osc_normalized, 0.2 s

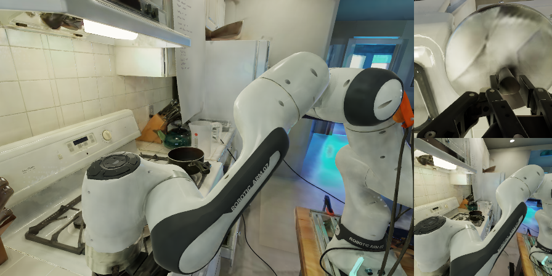R 569 428 46, 14 -1 -99, 3 100 0, 26. Camera 322 636 520, 28 -90 -33, -95 -31 4

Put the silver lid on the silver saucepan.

[-0.003, 0.004, 0.001, 0.000, 0.000, -0.003, 1.00]
